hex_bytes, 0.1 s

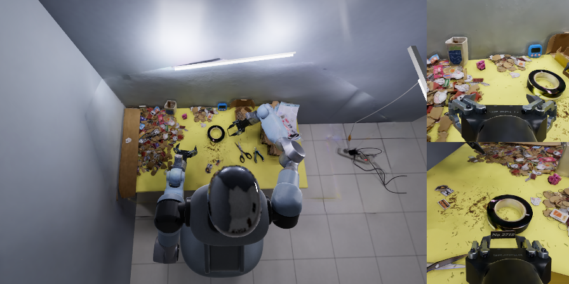R 113 1366 556, -69 71 -17, -27 -4 96, 52. L -163 1297 446, 12 55 82, 99 -1 -15, 103. Camera 1408, 0 94 33, 100 0 0

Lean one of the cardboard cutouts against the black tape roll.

7F88088167F880B83599E800800800800800800000
